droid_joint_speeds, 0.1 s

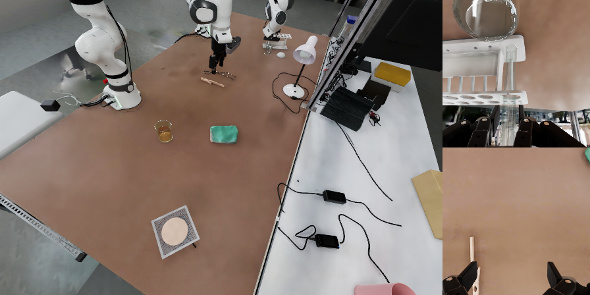R joints 9 1 24 -129 0 130 35, 435 -241 190, 0 0 -100, -2 -100 0, 89. L joints -3 31 -16 -107 48 91 29, 509 572 127, -29 77 -57, -93 -36 0, 28. Camera 825 -1092 760, -20 55 -81, 90 43 7

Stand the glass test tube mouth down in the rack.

[0.00, 0.00, 0.00, 0.00, 0.00, 0.00, 0.00, 0.01, -0.01, 0.00, 0.01, 0.00, 0.00, 0.00, 0.00, 0.44]
